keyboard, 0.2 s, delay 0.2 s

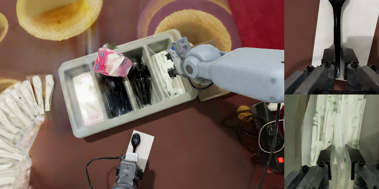R 129 735 293, -12 95 28, 89 -2 46, 20. L -39 758 -80, 4 96 26, 99 0 -14, 8. Camera 782, 0 97 25, 100 0 0

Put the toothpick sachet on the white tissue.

R> x1 L> a1 x8
